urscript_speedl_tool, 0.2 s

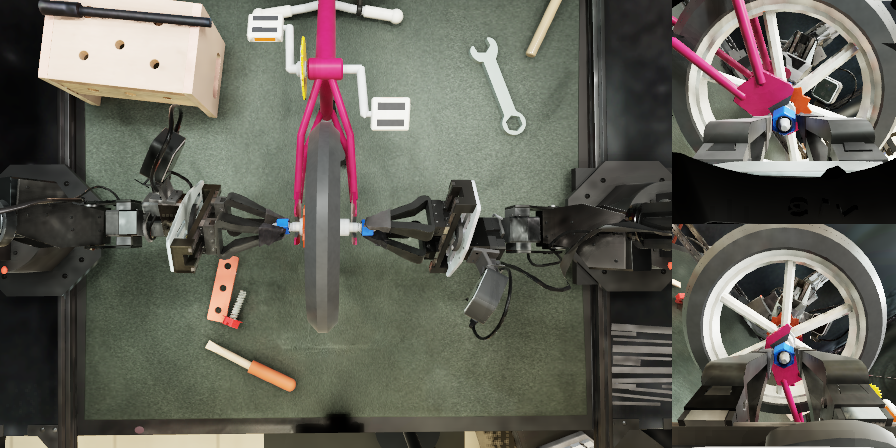R 49 524 1, -100 -1 0, 0 -82 57, 19. L -67 525 4, 100 0 1, 0 -86 -51, 19. Camera 704, 1 100 1, 100 -1 0

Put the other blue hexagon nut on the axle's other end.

speedl(in_tool([-0.001, 0.005, -0.001, -0.02, -0.02, 2.16]), a=5) # right
rq_move(201) # right
speedl(in_tool([0.001, -0.001, 0.004, 0.01, 0.00, 2.20]), a=5) # left
rq_move(201) # left
